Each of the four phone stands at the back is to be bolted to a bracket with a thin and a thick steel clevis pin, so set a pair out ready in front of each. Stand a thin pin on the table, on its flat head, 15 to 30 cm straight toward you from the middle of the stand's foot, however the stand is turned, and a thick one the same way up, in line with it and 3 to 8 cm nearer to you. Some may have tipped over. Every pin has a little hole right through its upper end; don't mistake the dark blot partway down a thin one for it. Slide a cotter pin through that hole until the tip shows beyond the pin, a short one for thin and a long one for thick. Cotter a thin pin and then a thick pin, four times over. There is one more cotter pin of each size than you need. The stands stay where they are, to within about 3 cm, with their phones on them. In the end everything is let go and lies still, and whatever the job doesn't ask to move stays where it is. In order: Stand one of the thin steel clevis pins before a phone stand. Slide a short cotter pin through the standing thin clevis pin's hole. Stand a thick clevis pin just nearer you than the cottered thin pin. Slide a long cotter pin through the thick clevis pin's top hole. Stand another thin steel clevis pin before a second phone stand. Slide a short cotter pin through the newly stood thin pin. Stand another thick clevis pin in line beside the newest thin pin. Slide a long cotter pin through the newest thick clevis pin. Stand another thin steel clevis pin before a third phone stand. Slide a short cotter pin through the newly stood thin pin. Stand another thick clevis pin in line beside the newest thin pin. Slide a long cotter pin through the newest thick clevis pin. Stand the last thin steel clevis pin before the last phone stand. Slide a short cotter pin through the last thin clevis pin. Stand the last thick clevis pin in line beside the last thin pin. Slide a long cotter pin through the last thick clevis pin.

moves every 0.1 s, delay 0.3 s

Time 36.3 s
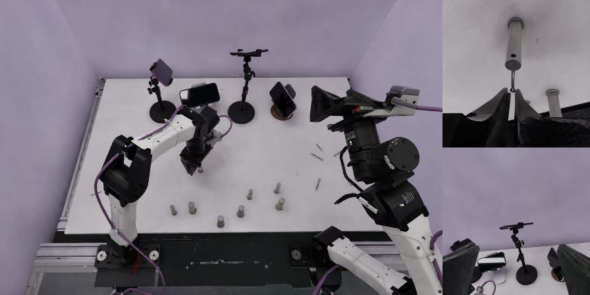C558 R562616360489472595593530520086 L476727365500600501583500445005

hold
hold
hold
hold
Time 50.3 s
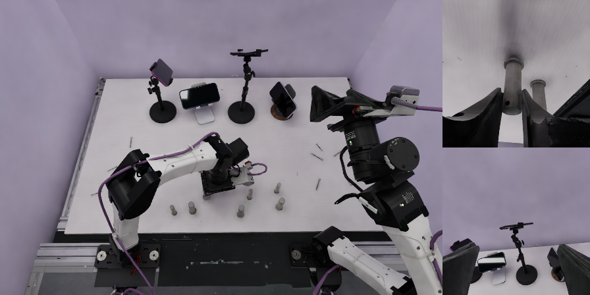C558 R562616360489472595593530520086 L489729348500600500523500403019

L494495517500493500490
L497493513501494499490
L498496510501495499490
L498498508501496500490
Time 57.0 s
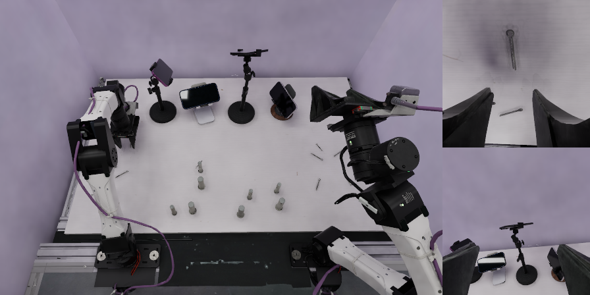C558 R562616360489472595593530520086 L412735398499600505600501500044

L504506501493497498500
L504506501494498498500
L505506504495499499500
L505507503495499499500
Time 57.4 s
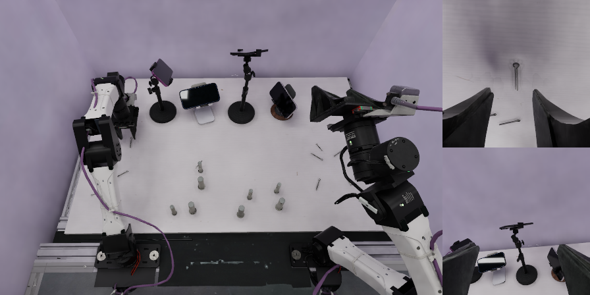C558 R562616360489472595593530520086 L411735407498600505600501505044

L504507502494500499500
L504507501494499499500
L504507501495500499500
L505508498494500499500
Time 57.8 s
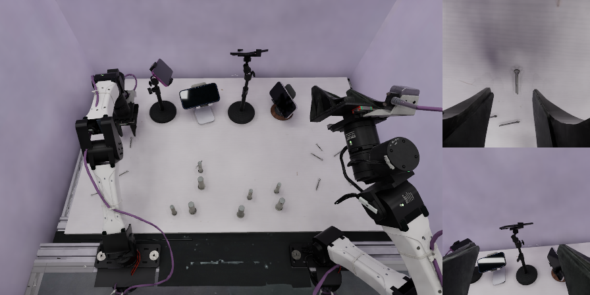C558 R562616360489472595593530520086 L410734410498600505600501506044

L505508496494500498500
L505508495495500498500
L505508492495500498500
L505508492495500499500
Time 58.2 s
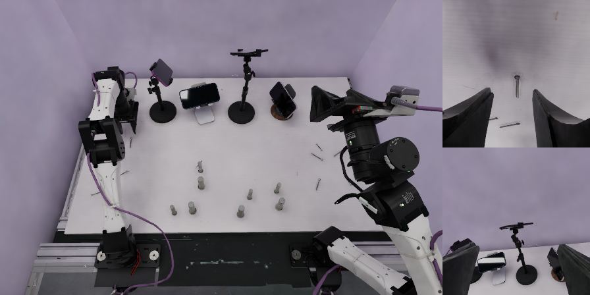C558 R562616360489472595593530520086 L410734413499600505600501506044

L505508492495500499500
L505508492495500499500
L504508493495499499500
L503508494496499499500
L502507496497499499500
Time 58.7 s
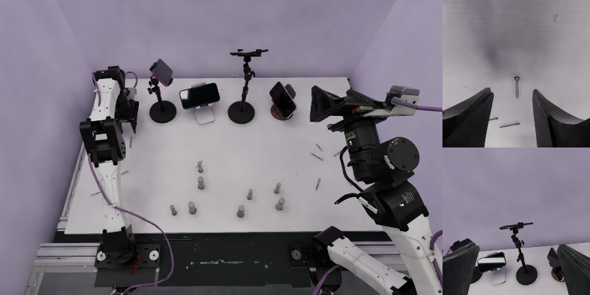C558 R562616360489472595593530520086 L410734413499600504600501506044

L501503499
hold
hold
hold
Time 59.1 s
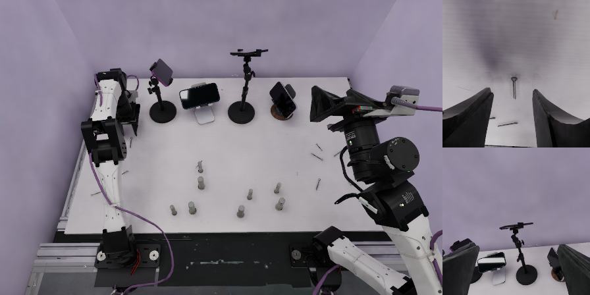C558 R562616360489472595593530520086 L411736411499600500600501506044

hold
L500504501501501500474
L500508501501502500474
L501511501501502500480
L500508504502502500500
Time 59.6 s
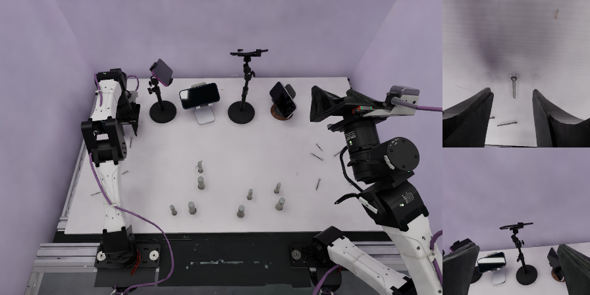C558 R562616360489472595593530520086 L411736411499600500600501507040

L500505507504502500500
L500505508505502500500
L500507506504502500500
L500504507504502500500
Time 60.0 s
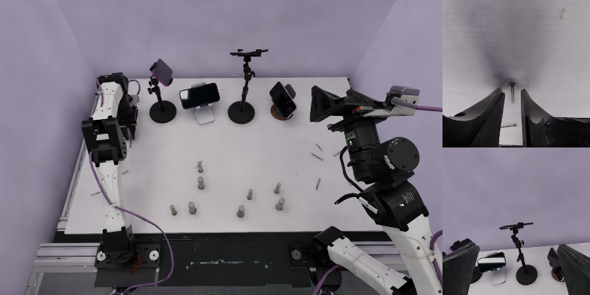C558 R562616360489472595593530520086 L411740409500600497600500507018

L500504505503502500500
L500504505503502500500
L500504505503502500500
L500504505503502500500
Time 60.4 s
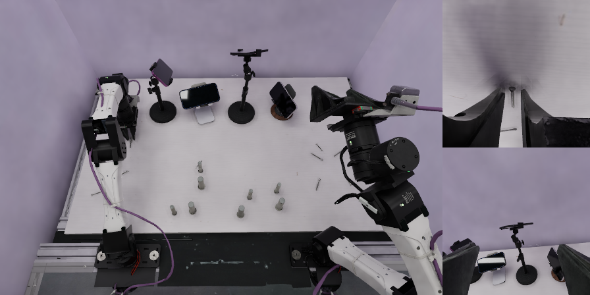C558 R562616360489472595593530520086 L411741410500600498600500507018

L500504505503502500500
L500504505502502500500
L500504505
L500504505
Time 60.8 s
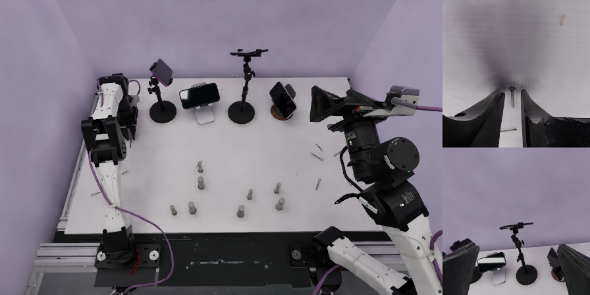C558 R562616360489472595593530520086 L411741410500600498600501507018

L500504505
L500504505
L500503505
L500503505
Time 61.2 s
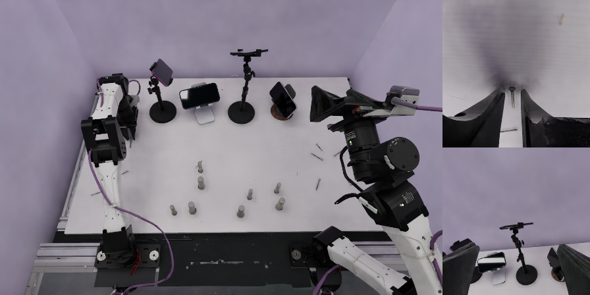C558 R562616360489472595593530520086 L411741410500600498600500506018

L500503505
L500497505
L500491504
L499489506
L500487508
L499489507502500500500
L499491503
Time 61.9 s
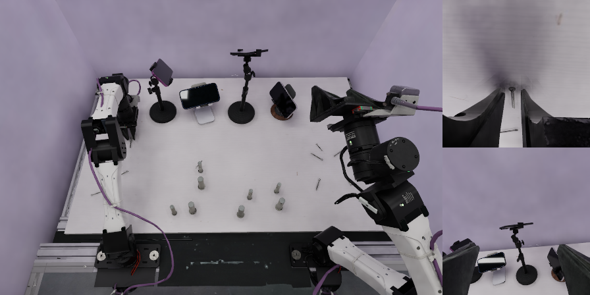C558 R562616360489472595593530520086 L411741410500600499600500505018

L500494497
L500497497
L500498497
L500501496
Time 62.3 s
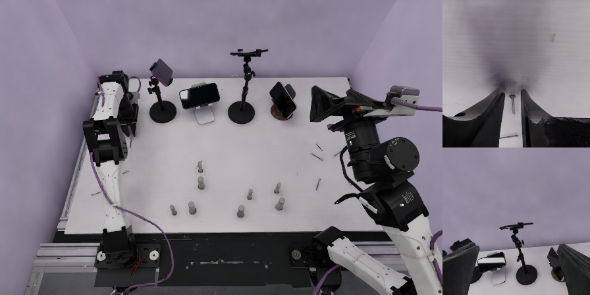C558 R562616360489472595593530520086 L411741414499600503600501504018

L500504496
L500504496
L500504496
L500504496
L500504496
L500504495
L500504496
L500504496
L500504496
L500504496
L500504496
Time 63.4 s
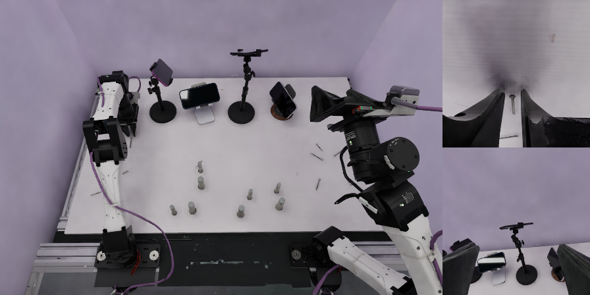C558 R562616360489472595593530520086 L411741414499600503600500504018

L500504496
L500504496
L500503496
L500504496
L500497495
L500491495
L498490493
L497488491
L496489490497498500500
L496491488496498500500
L497494488496498500500
L498497488496498500500
L498498488496498500500
L498501488495498500500
L498504488495498499500
L498504488495498499500
L498504487495498499500
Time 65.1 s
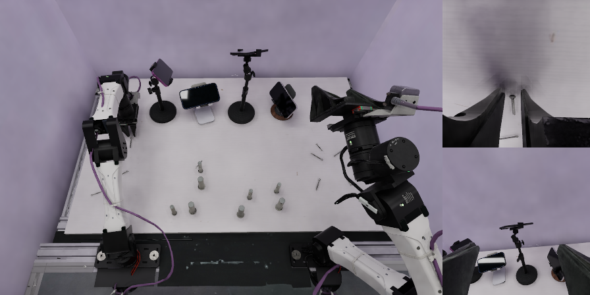C558 R562616360489472595593530520086 L411741414499600504600500504018

L498504487494498499500
L498504487494498499500
L498503487494498499500
L498504487494498499500
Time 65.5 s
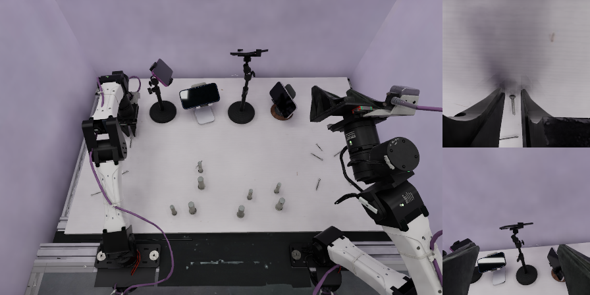C558 R562616360489472595593530520086 L411741414499600504600501504018

L498504487494498499500
L498503487494498499500
L498503487494498499500
L498503487494498499500
L498503487494498499500
L498504487494498499500
L498504488494498499500
L498503489495498500500
L498503489495499500500
L498503491496499500500
L498503492496499500500
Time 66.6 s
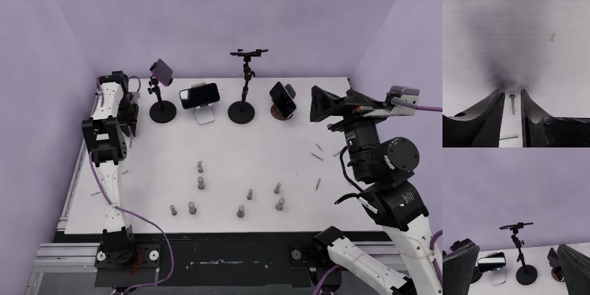C558 R562616360489472595593530520086 L411741414500600504600500504018

L498503492496499500500
L498503492496499501500
L498503492496499501500
L498503492496499501500
L498503493496499501500
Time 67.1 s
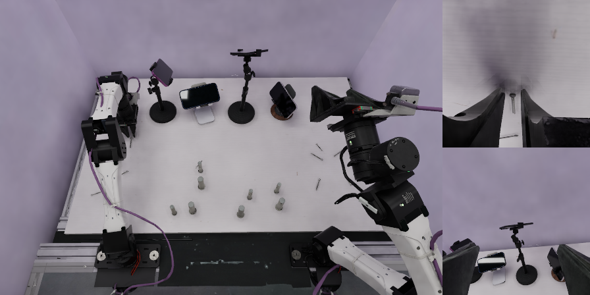C558 R562616360489472595593530520086 L411741413500600503600499505018

L498503493497499501500
L498503495
L498503497
L498503498
L498503498
L498503498
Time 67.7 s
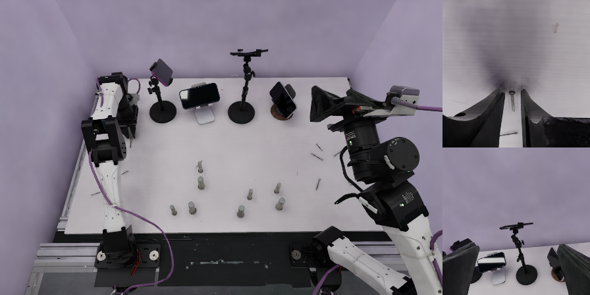C558 R562616360489472595593530520086 L411741412501600501600499505018

L498503498
L498503498
L498503498
L498503498
L498503498
L498503498
L498503498
L498503499499500501483
L499503499499500501483
L497503499499500501490
L497502500499500501495
L497502500499500501495
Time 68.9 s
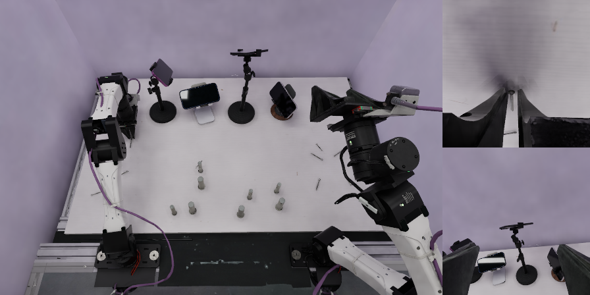C558 R562616360489472595593530520086 L412741411502600500600498505009

L497502500499500501495
L500496494499497501495
L503489488499494501495
L510489475499488501495
L516488468501482502495
L515488479505483502495
L500500500500500500495
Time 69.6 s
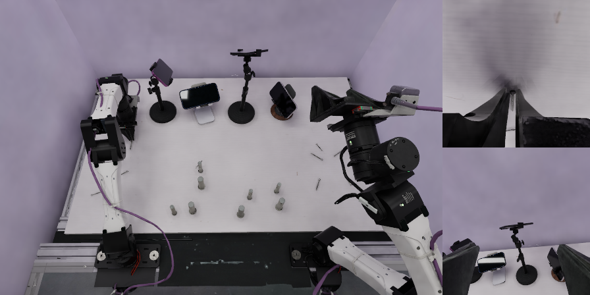C558 R562616360489472595593530520086 L412741408502600497600498508006

L500500500500500500495
L497504516500505499495
L498501512502503500495
L499500510504503500495
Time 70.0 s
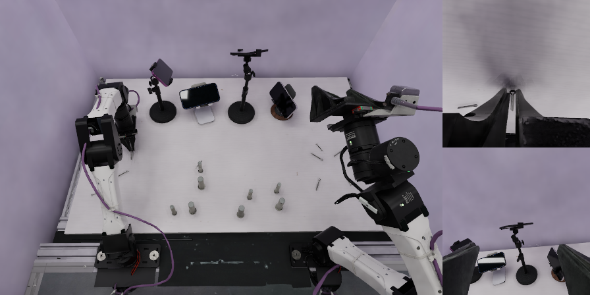C558 R562616360489472595593530520086 L414741397503599488599499516006

L498500511504502500495
L499494510505502500495
L499487508506502501495
L500478505510500501495
L500468503514498502495
L500460503518496503495
L499452512523495504495
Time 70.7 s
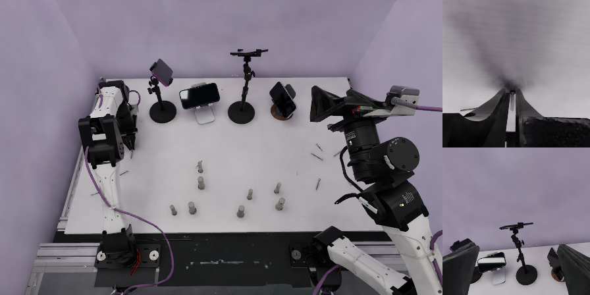C558 R562616360489472595593530520086 L414741398503599485599499515006

L497454521523496504495
L497461524520497503495
L497471524516498503495
L497478519512499502495
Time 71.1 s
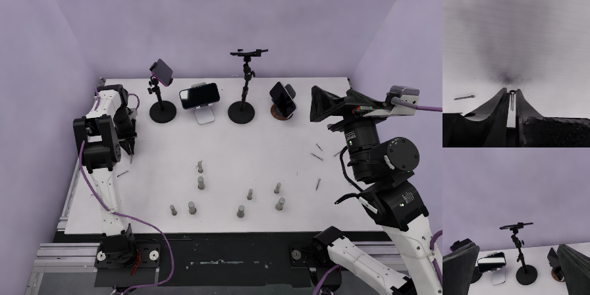C558 R562616360489472595593530520086 L415738392503599488599499517006

L497479517511499502495
L497479517511499502495
L497479516511499502495
L498480514509500501495
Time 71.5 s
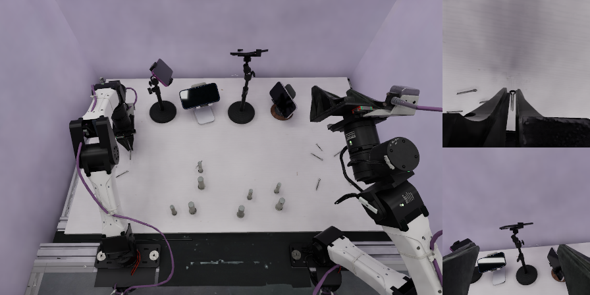C558 R562616360489472595593530520086 L415734394502600494598499518006

L498484510507500501495
L499492507504500501495
L499499503
L500502501
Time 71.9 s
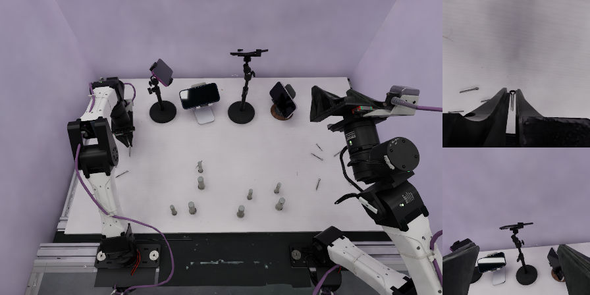C558 R562616360489472595593530520086 L415730396501600501598499519006

L500502500
L500502500
L501503500
L501503500
L501503500
L501503500
L501503499
L501503499
L507505489498494499495
L514507479498488499495
L521510468498481498495
L526505462499477498495
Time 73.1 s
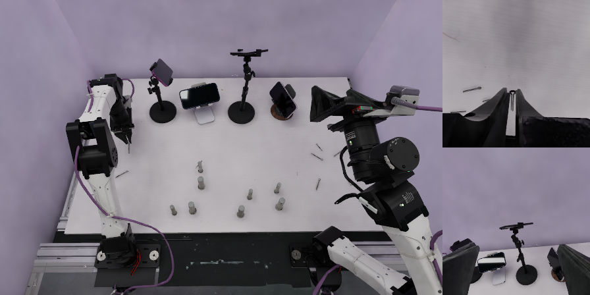C558 R562616360489472595593530520086 L414728398500600504598499519006

L526499467501474499495
L527499472503472500495
L526504472502471500495
L526508469500471499495
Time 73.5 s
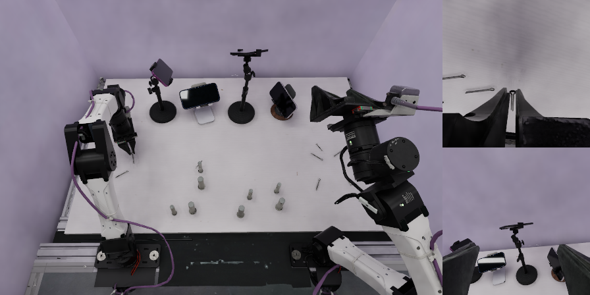C558 R562616360489472595593530520086 L418732387501600499593500536006

L525509468499470499495
L524508470500472499495
L519506477500478499495
L517507481501482500495
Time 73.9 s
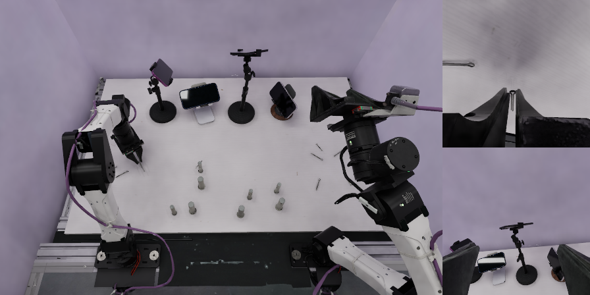C558 R562616360489472595593530520086 L425733378501600499581500559006

L515509484500485500495
L514511481499487499495
L512509482499489499495
L509507485500492500495
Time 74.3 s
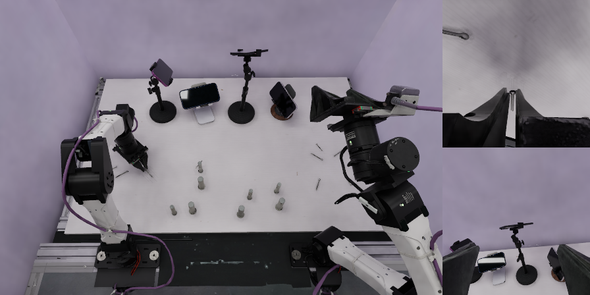C558 R562616360489472595593530520086 L430735372500600500566500575006

L507507489500495500495
L506508492
L504511492
L503513491
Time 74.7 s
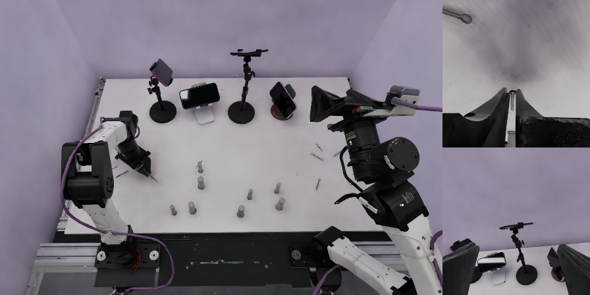C558 R562616360489472595593530520086 L433737369500600499558500581006

L503513490
L503511490
L503509490497501499495
L503509488496501499495
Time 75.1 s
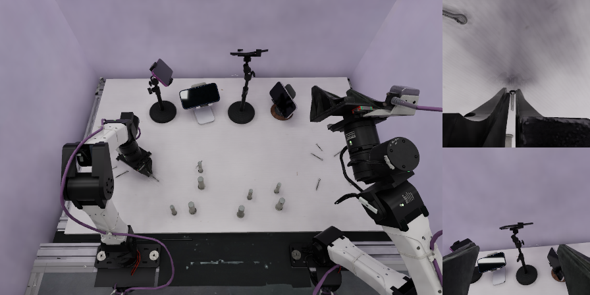C558 R562616360489472595593530520086 L433739369500600502556499583006

L503509487496501499495
L503507489496501500495
L502504493
L502502497
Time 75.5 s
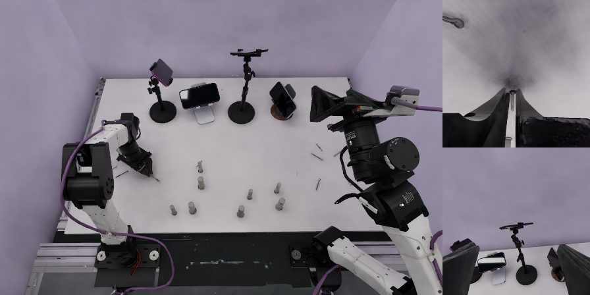C558 R562616360489472595593530520086 L433740369500600502556498583006

L501501498
L501501498
L501501498
L501501498
L500501498
L500501498
L500501498
L500501498
L500501498
L500501498
L500501498499500500515
L500501498499500500515
L500501498499500500513
hold
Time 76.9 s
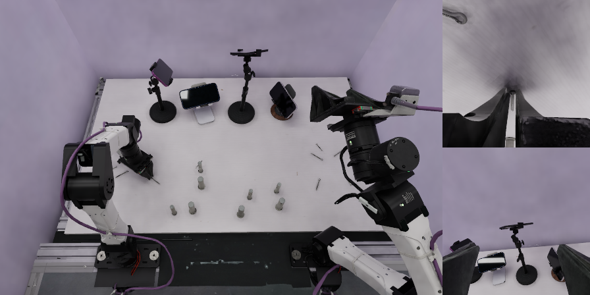C558 R562616360489472595593530520086 L434741367500600500557499582007

hold
L500501502
hold
L500497501
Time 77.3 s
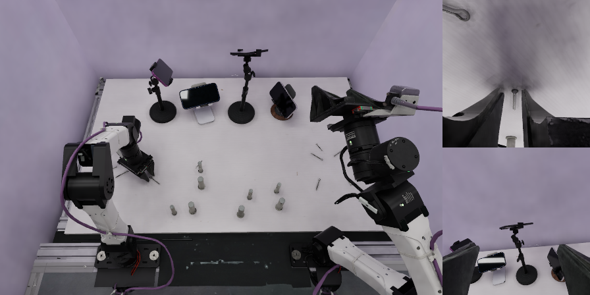C558 R562616360489472595593530520086 L434741367500600499557501582020

L500492501
L500487501
L500483501
L500483502501522499500
L498483506503544499500
L498485510504564498500
L498487509504575498500
L496488507504580498500
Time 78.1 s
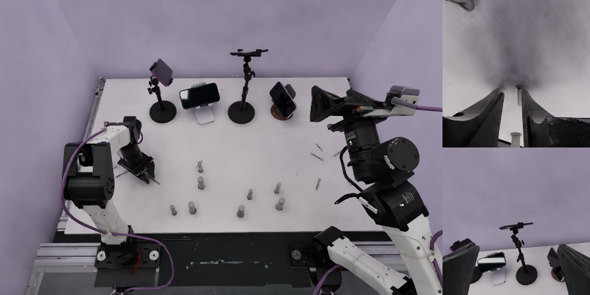C558 R562616360489472595593530520086 L434740364500600496563503578020

L495487507504583498500
L494487509505584498500
L494487511505584497500
L494487512505584497500
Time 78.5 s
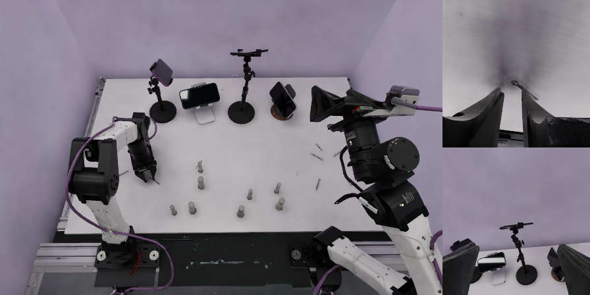C558 R562616360489472595593530520086 L436740364500600495597501523020

L494487512505584497500
L495487511505584497500
L495487509505585497500
L496486511506585497500
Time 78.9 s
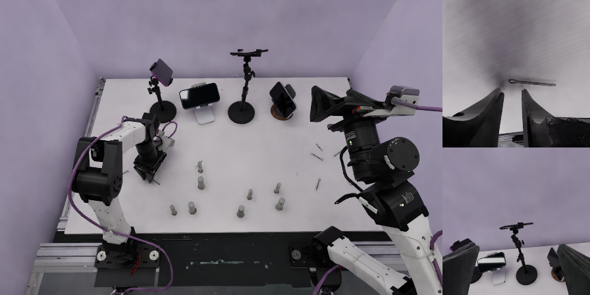C558 R562616360489472595593530520086 L435740364500600495585498448020

L497486513506585497500
L498487514506585496500
L500488515506586496500
L504488512506563497500
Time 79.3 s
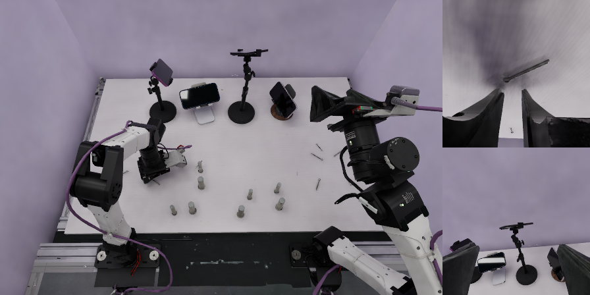C558 R562616360489472595593530520086 L434740363499600493524494403020

L509487510506541497500
L511487509506522498500
L511488506506512498500
L509488503506506498500
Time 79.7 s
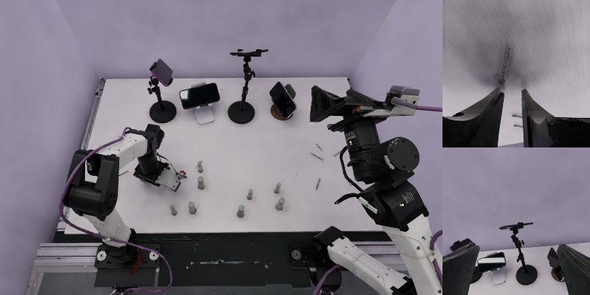C558 R562616360489472595593530520086 L434739363498600494456494410020

L508487502506503498500
L507487503506502498500
L505488505505501498500
L502489505505500498500
